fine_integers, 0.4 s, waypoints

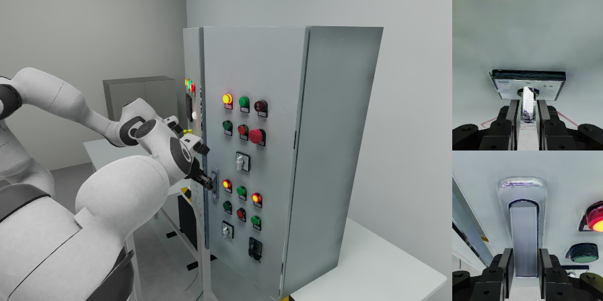R 500 -50 356, 62 18 -76, 25 -97 -3, 19. L 543 202 336, 58 -16 -80, -24 -97 2, 13. Camera 106 -818 835, 48 79 -38, 85 -52 0
50036,-4966,35594,-28305,-3381,-10265,1913,54269,20173,33600,28747,-3409,9607,1289

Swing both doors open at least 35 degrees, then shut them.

56281,-2917,35467,-29261,-461,-11033,4,57769,18912,33688,29436,-182,10110,18
